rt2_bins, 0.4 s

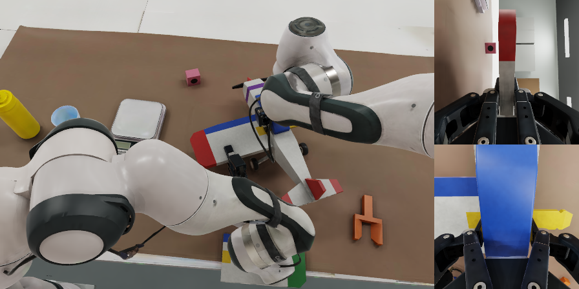R 502 -126 104, 0 0 -100, 41 -91 0, 57. L 412 0 88, 91 41 0, 0 -1 100, 17. Camera -4 8 856, 49 3 -87, 9 -100 2

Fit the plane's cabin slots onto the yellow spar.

0 128 128 128 128 128 128 207 128 128 129 128 128 128 255
